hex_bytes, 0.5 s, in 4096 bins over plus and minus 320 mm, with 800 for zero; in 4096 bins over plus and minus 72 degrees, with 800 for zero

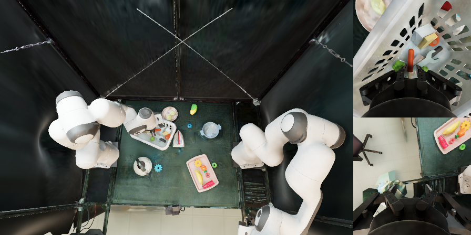R 344 1156 -190, 0 100 0, 20 0 98, 85. L -186 1325 398, 0 100 0, 32 0 -95, 29. Camera 1377, -1 94 35, 100 1 0

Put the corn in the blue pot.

8008008008008008000028047FB5BD8057FA86DA7F
